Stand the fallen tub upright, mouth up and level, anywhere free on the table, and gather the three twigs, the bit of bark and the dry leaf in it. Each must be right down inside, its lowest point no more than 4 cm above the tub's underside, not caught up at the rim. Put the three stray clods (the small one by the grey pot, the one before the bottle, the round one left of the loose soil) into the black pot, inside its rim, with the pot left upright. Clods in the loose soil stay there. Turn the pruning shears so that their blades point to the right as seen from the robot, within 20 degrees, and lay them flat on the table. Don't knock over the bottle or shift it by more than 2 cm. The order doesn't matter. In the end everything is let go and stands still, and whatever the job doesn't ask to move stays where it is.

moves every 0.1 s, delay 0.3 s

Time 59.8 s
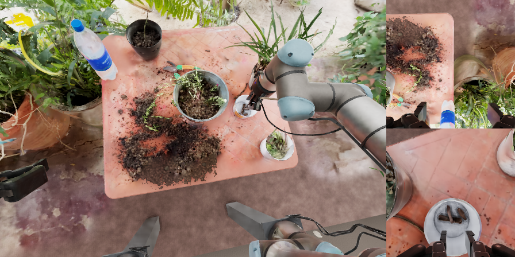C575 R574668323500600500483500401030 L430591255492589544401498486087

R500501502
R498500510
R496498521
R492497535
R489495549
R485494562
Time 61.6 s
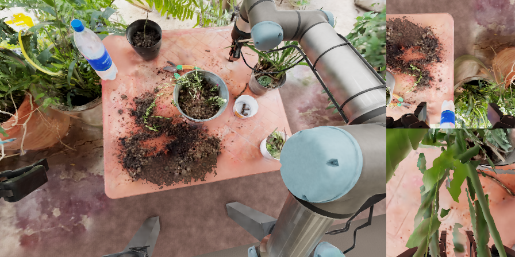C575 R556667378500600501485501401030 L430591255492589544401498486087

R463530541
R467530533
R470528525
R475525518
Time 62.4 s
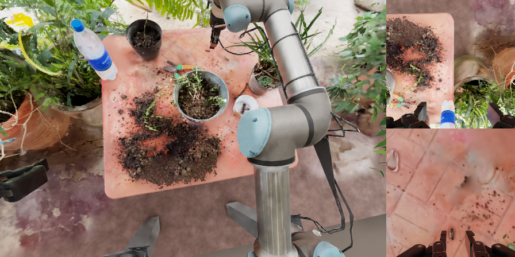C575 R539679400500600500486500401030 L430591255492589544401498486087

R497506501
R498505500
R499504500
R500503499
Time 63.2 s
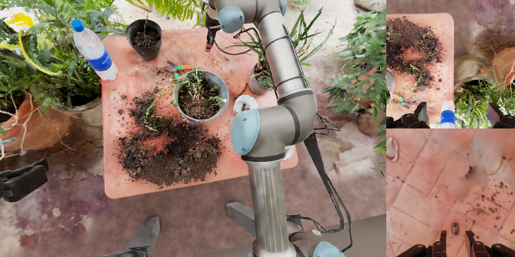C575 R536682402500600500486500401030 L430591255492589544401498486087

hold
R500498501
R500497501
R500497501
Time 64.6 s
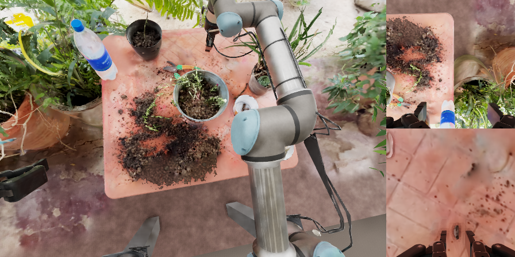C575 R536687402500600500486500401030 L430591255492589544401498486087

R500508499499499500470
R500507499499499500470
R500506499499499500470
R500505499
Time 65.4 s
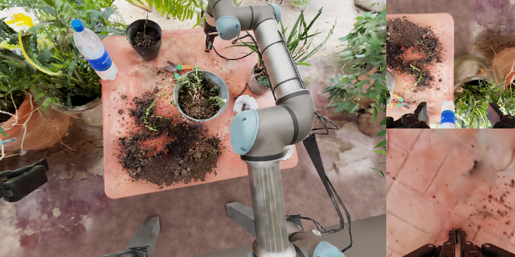C575 R535690402500600500487500401006 L430591255492589544401498486087

hold
hold
hold
hold
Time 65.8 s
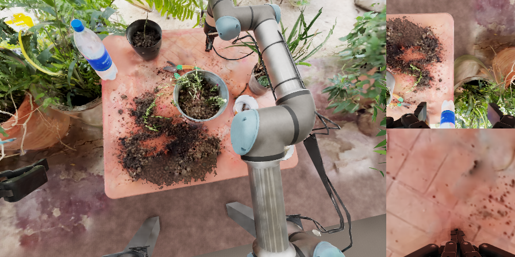C575 R535690402500600500487500401004 L430591255492589544401498486087

hold
R501489497500497500497
R502477496500495500497
R504469492500491500497
R505462491500487500497
R505468493500489500497
R504477495500492500497
R503485497500495500497
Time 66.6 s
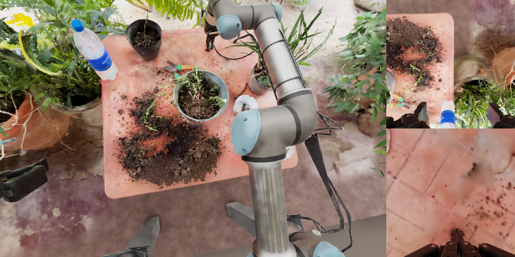C575 R536687401500600500491500400004 L430591255492589544401498486087

R502490499
R501493500
R501494500
R500495500
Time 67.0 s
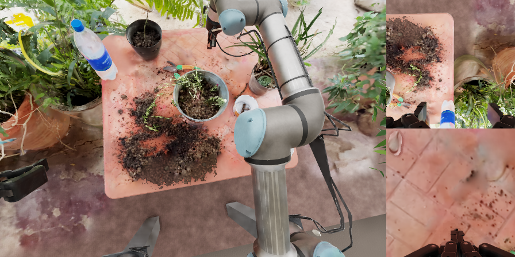C575 R537682399500600499499499400004 L430591255492589544401498486087

R500496501
hold
hold
hold
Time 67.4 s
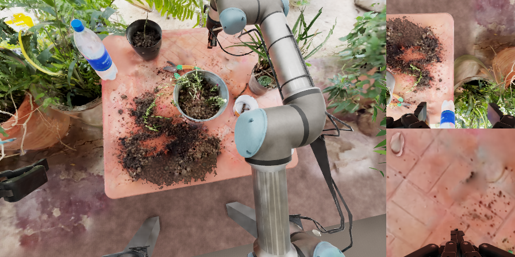C575 R537681399500600499500499400004 L430591255492589544401498486087

R501500500
R504498497
R508495494500499500497
R514491490
R520486484500497500497
R525483477500496500497
R530480470500495500497
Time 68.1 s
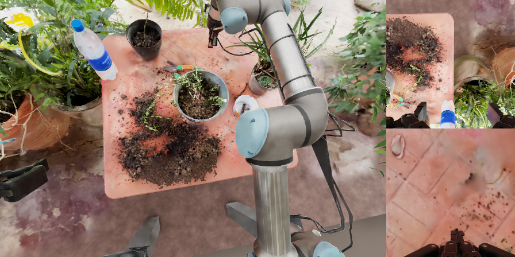C575 R538680399500600499500499400003 L430591255492589544401498486087

R534478461500494500497
R538478452500494500497
R540479443500493500497
R542481434500493500497
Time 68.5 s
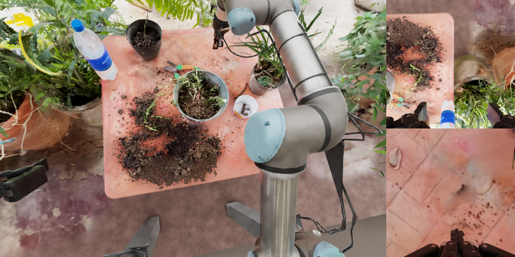C575 R543676394500600499503499400003 L430591255492589544401498486087

R542483425500493500497
R542486417500493500497
R540490411500493500497
R538494407501493500497
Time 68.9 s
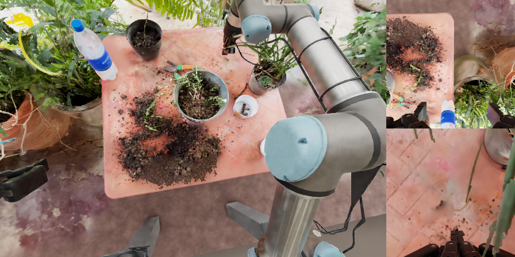C575 R553670382500600499508499400003 L430591255492589544401498486087

R535498406500493500497
R532502407500493500497
R528505411500494500497
R524507418500494500497
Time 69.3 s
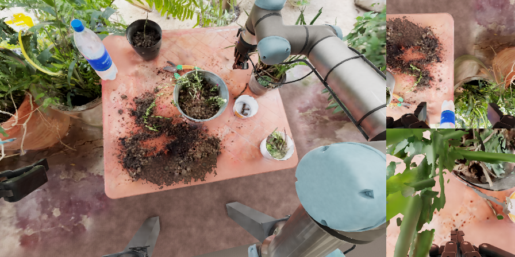C575 R563667361500600500514500401003 L430591255492589544401498486087

R519508428500495500497
R515507441500496500497
R510506456
R506504472
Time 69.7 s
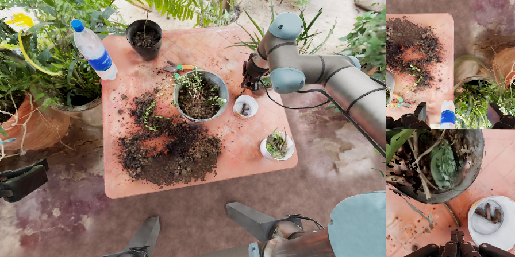C575 R570668340500600500519500402003 L430591255492589544401498486087

R503503483
R502502491
R501501495
R501501498
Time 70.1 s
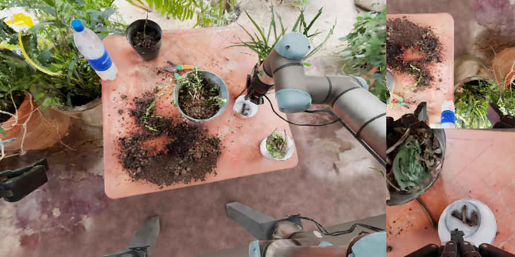C575 R573669328500600500521500402003 L430591255492589544401498486087

hold
hold
hold
hold
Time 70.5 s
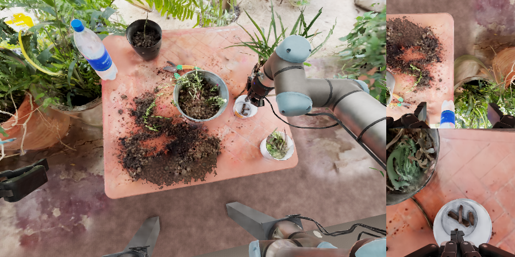C575 R573669327500600500522500402003 L430591255492589544401498486087

R500506500
R499512500
R499518500
R499523500
R500521500
R500521500
R500522500
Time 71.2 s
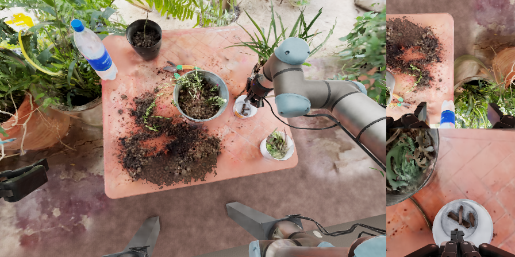C575 R573671327500600500522500402003 L430591255492589544401498486087

R500523500
R499525499
R499521499
R499516499500500500521
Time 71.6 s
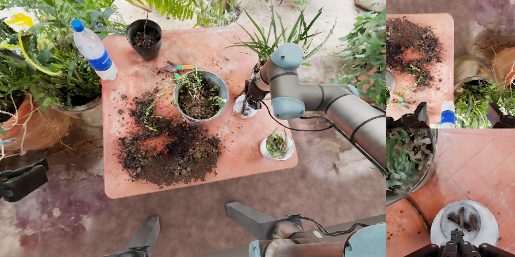C575 R573676327500600500522500402003 L430591255492589544401498486087

R500510500500500500521
R500506500500500500521
R500504500500500500521
R500502500500500500516
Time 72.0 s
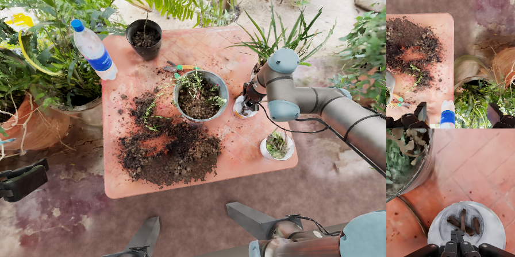C575 R573681327500600500522500402003 L430591255492589544401498486087

R499502500
hold
hold
hold
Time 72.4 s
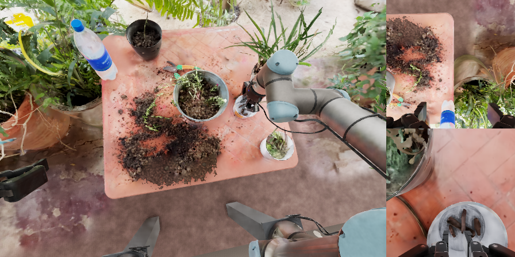C575 R573682327500600500522500402024 L430591255492589544401498486087

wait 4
R500480500
R500461501500499500500
R498451504499493503512
R495447507498487505512
R496459507498488505512
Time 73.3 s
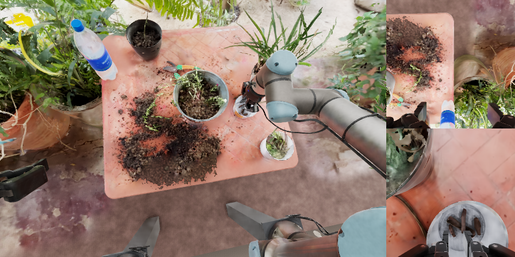C575 R573681327500600500522500402024 L430591255492589544401498486087

R497472505499490504512
R498484503499494503507
R499491502500497502500
R500495501
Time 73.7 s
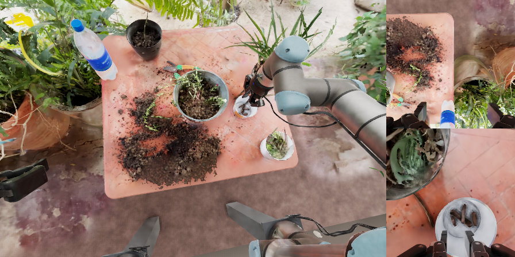C575 R572670328497600498529499404032 L430591255492589544401498486087

R501497501
R501498500
hold
hold
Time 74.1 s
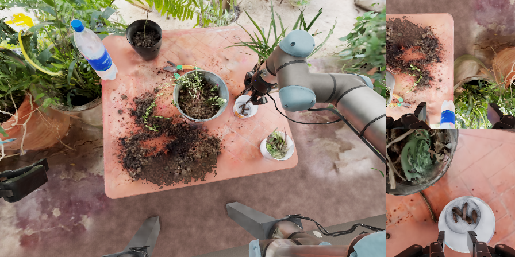C575 R572668329495600498533500405036 L430591255492589544401498486087

hold
hold
R496503508
R485508530499497501500
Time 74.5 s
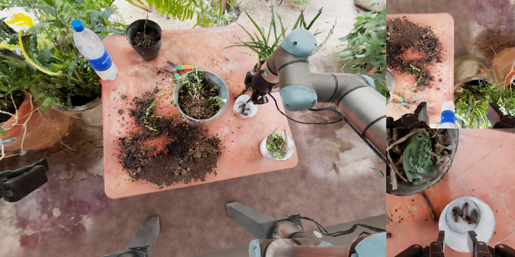C575 R572667329495600498533500406036 L430591255492589544401498486087

R469517558499495502500
R451529582499492503500
R438541595498491504500
R434547593498490504500
R442544575498492503500
R459533550499494502500
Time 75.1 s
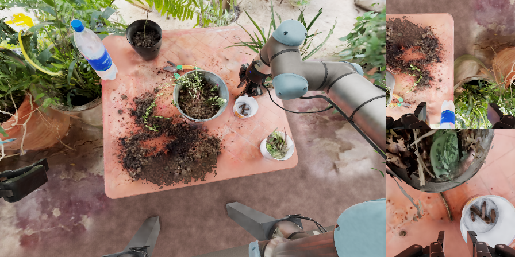C575 R566670340493600498536500407036 L430591255492589544401498486087

R474522529499497501500
R486513515
R493507507
R496504503
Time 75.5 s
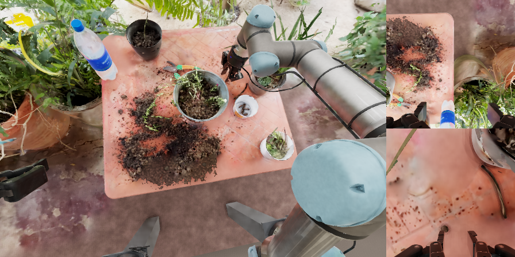C575 R552680359491600496542500409036 L430591255492589544401498486087

R497503501
R498502500
hold
hold
